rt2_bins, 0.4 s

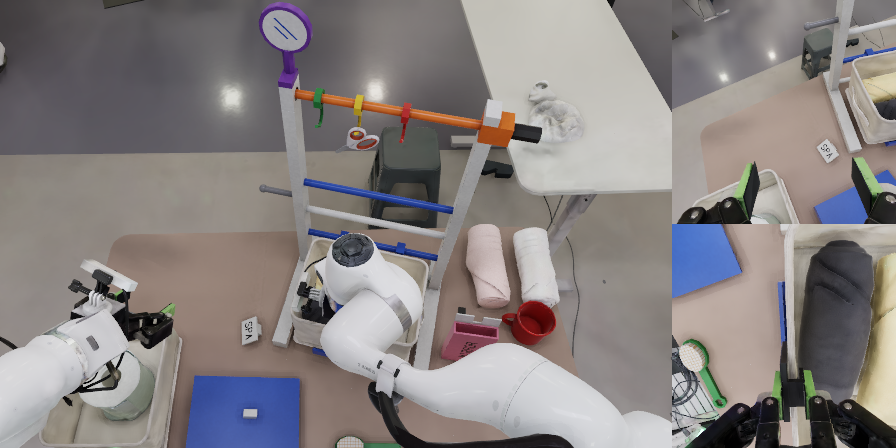R 415 -41 185, 0 0 -100, 97 -24 0, 21. L 386 310 413, 73 -27 -63, -36 -93 -3, 83. Camera 3 -10 1233, 55 0 -84, -1 -100 0

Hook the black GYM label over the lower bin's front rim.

0 128 128 122 128 128 128 255 128 128 128 128 128 128 11
